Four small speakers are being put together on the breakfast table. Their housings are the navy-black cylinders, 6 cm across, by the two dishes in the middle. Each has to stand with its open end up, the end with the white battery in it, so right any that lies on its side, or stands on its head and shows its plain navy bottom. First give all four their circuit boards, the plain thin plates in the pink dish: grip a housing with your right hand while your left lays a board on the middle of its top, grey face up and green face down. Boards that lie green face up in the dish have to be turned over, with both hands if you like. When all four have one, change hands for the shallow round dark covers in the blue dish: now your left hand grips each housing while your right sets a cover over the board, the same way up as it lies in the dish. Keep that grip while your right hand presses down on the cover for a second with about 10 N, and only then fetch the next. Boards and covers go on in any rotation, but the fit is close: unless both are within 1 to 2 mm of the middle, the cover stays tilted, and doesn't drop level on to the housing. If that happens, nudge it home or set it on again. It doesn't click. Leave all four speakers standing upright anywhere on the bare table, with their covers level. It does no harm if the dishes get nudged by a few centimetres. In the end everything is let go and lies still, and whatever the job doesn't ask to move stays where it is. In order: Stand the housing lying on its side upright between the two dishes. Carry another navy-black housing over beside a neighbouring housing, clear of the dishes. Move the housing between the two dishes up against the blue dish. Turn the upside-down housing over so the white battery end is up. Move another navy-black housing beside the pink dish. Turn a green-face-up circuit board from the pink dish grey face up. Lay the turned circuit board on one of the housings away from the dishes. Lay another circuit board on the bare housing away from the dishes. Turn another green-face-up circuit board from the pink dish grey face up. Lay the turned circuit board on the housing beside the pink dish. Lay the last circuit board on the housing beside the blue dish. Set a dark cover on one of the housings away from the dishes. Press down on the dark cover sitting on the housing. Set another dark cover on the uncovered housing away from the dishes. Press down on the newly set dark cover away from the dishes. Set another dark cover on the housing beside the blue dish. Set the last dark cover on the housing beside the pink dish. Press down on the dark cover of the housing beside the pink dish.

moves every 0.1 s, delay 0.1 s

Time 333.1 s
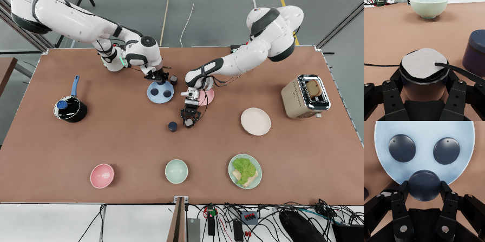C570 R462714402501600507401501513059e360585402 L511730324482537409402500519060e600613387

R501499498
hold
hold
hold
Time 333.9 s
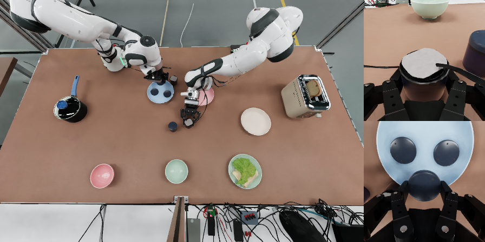C570 R462714402502600506401501513059e360584403 L511730324483537409402500518060e599614387

hold
hold
hold
hold
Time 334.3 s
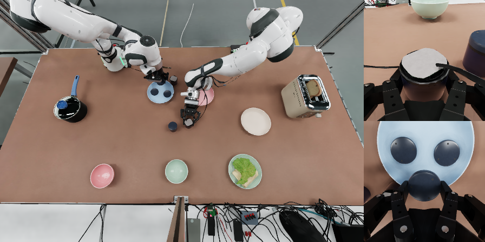C570 R462714402502600506401501513059e360584403 L511730324483537409402500518060e599614387

hold
hold
hold
hold
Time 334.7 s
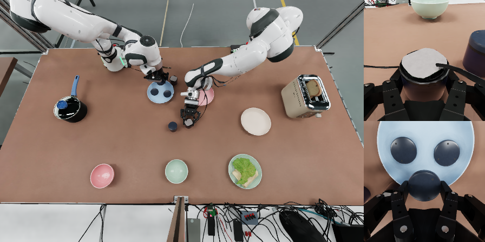C570 R462714402502600506401501513059e360584403 L511730324483537409402500518060e599614387

hold
hold
hold
hold
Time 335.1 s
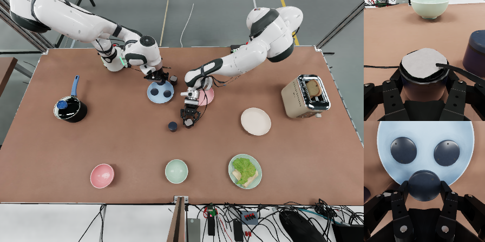C570 R462714402502600506401501513059e360584403 L511730324483537409402500518060e599614387

hold
hold
hold
hold
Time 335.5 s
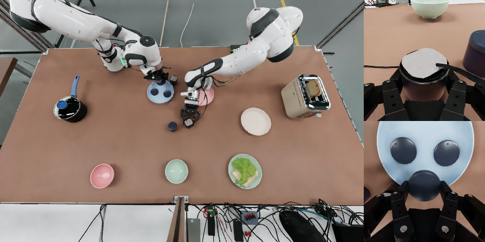C570 R462714402502600506401501513059e360584403 L511730324483537409402500518060e599614387

hold
R501500497
R502500494
R507499476
R513498460499501500490
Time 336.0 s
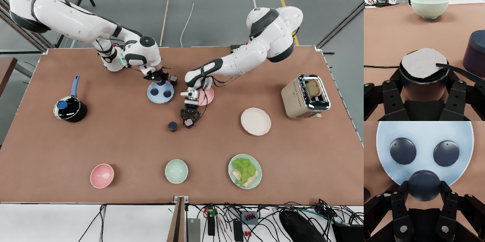C570 R462715401502600506401501514059e361584403 L511730324483537409402500518060e599614387

R521497437
R527496423499500501490
R531497417499500502490
R533498417501500503490
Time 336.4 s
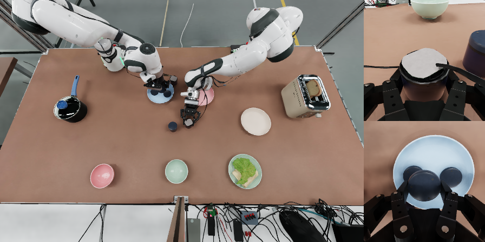C570 R466712378503600500401503516059e363587400 L511730324483537409402500518060e599614387

R534502420503501503490e523549457
R533506422505501503490e525555455
R532511422506501502490
R530516420506501502490
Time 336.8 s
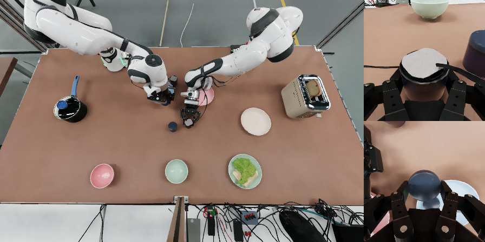C570 R475707352502600496402503517059e371594394 L511730324483537409402500518060e599614387

R531520423506501503490
R533523428506501504490
R542527448506500504490
R549531467506500504490
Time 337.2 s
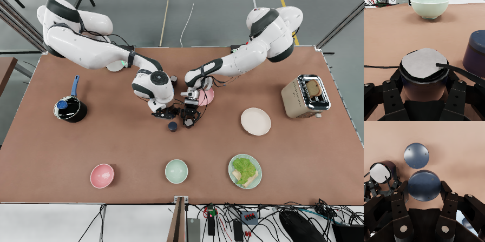C570 R485704328503600495402504519059e381606387 L511730324483537409402500518060e599614387

R553536489506500504490
R553539502506500505490
R547540508506500506490
R541541508506500506490
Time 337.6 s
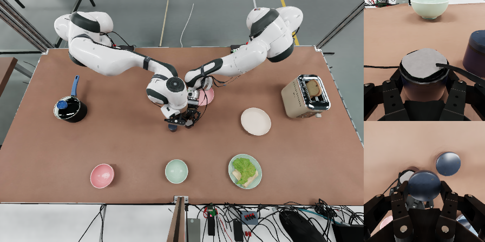C570 R502704325505600496402506518059e395616387 L511730324483537409402500518060e599614387

R525542505506500506490
R511544503506501506490
R497548501506501507490
R488550501505501507490
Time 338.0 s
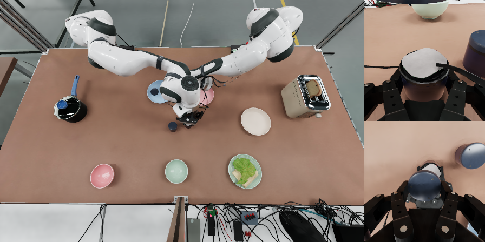C570 R515705327506600496402506519059e408624390 L511730324483537409402500518060e599614387

R485550502505500507490
R485550504505500507490
R486547505504499507490
R487545506504499507490
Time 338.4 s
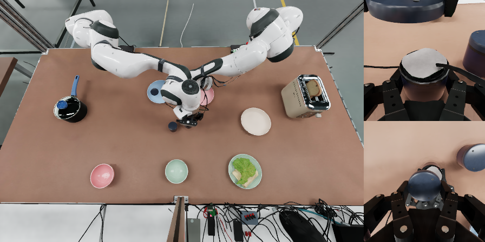C570 R514708326505600498402506519059e409627390 L511730324483537409402500518060e599614387

R487543506504499507490
R487541506503500507490
R487541506503500507490
R487541506503500507490
R487540506503500507490
R487540506503500507490
R487540505503500507490
R487540505503500507490
R487540505503500507490
R486541505503500507490
R486541506503500507490
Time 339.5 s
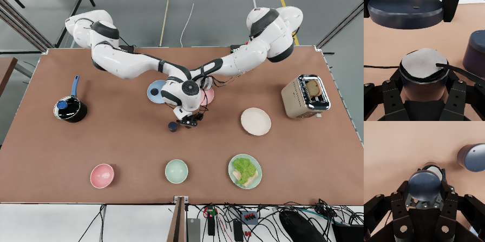C570 R514709326505600498402505519059e409627390 L511730324483537409402500518060e599614387

R488538506503500506490
R490533505503500505490
R490529505503500505490
R491527504503500505490
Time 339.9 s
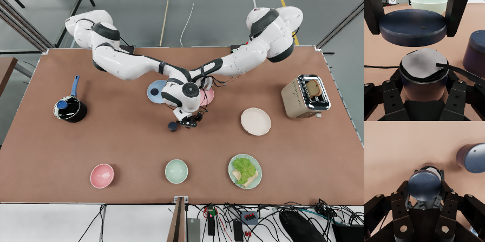C570 R513711326504600498402504519059e409628390 L511730324483537409402500518060e599614387

R491528505503500505490
R490528506503500505490
R490529506503499505490
R489530506503499505490
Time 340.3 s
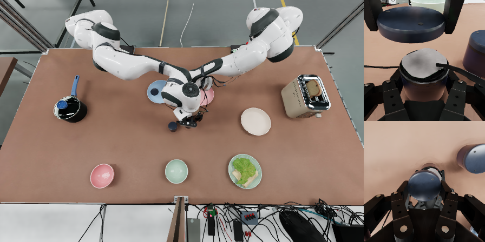C570 R514711326504600498402504519059e410629390 L511730324483537409402500518060e599614387

R489530506503499505490
R489530506503499505490
R489530506503499505490
R489529506503499505490
R492526505503500504490
R495518503502500503490
R497509502
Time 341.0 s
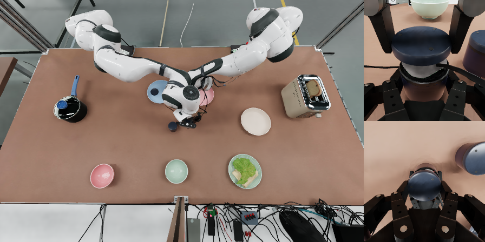C570 R512717327501600500402501519059e410631390 L511730324483537409402500518060e599614387

R498504501
R498503502
R497504502
R496505502
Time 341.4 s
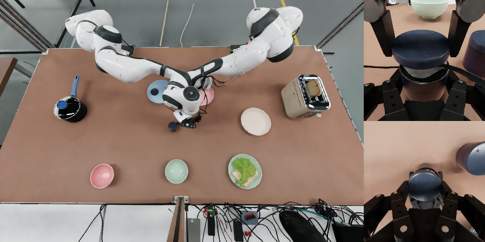C570 R512717327501600500402501519059e410632390 L511730324483537409402500518060e599614387

R496505502
R496505502
R496505502
R496505502
R496505502
R497505501
R499504501
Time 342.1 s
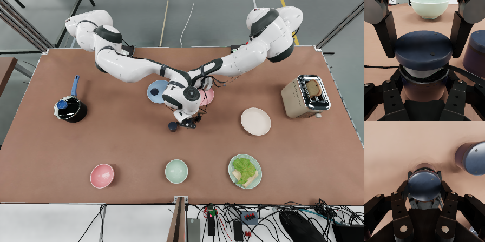C570 R511718327500600501402499519059e411632390 L511730324483537409402500518060e599614387

R500503500
hold
hold
hold
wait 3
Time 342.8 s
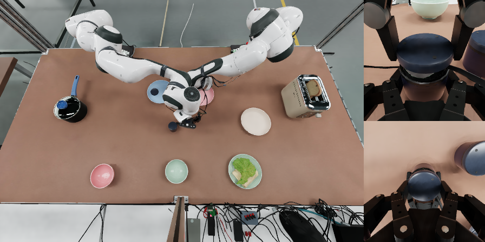C570 R511718327499600501402499519059e411632390 L511730324483537409402500518060e599614387

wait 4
R500501500e499500499
R500505500e500502499
R500507500e500503499
R501506500e500503499
